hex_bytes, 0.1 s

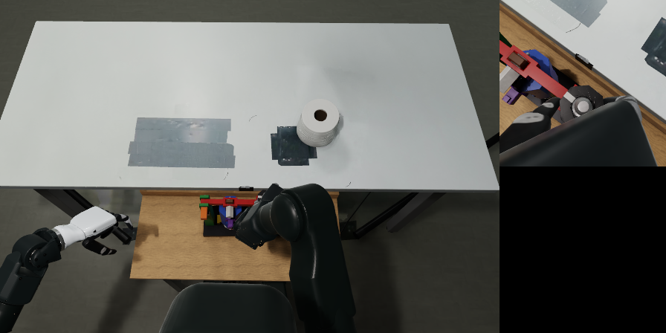R 43 992 390, -29 84 46, 80 -5 59, 44, tips -16 81 195, -9 138 188, -19 101 133, -40 110 125, -61 122 120. L -336 970 263, 68 63 -37, 49 -2 87, 63, tips 62 75 159, 54 169 157, 50 112 118, 72 114 107, 94 120 97. Camera 1145, 0 90 44, 100 0 0

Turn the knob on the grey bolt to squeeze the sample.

7F380E8047867EF8C7C0780080080080080080080080080080080080080080080080080080080080080058F800800800800800800800800800800800800800800800
